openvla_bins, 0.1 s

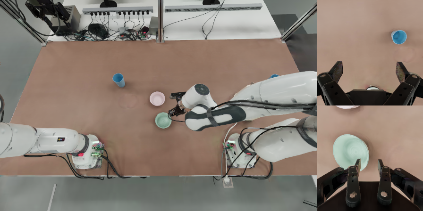R 110 69 864, -25 41 88, 93 -16 34, 37. L -479 -387 607, -2 33 94, 100 7 0, 85. Camera 932, -1 -35 -94

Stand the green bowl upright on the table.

127 129 130 128 128 128 111 128 128 128 128 128 128 254
